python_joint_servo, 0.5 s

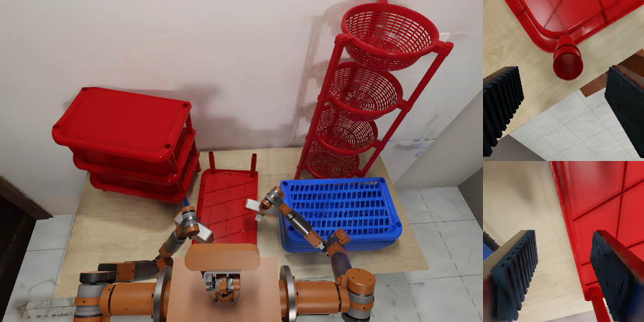R joints 139 -80 -139 -85 30 97 -116, 476 -146 96, 31 2 -95, 27 96 11, 36. L joints -107 -107 150 -128 -14 152 -41, 278 138 244, -1 0 -100, -55 -84 1, 56. Camera -127 -26 1444, 56 -2 -83, -1 -100 2
right.servo_j([2.426, -1.396, -2.429, -1.477, 0.527, 1.696, -2.023])
right.gripper.move(0.036)
left.servo_j([-1.866, -1.873, 2.609, -2.243, -0.253, 2.647, -0.708])
left.gripper.move(0.056)

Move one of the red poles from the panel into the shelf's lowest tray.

right.servo_j([2.490, -1.428, -2.515, -1.329, 0.589, 1.663, -2.237])
right.gripper.move(0.035)
left.servo_j([-1.874, -1.869, 2.620, -2.247, -0.258, 2.642, -0.719])
left.gripper.move(0.055)
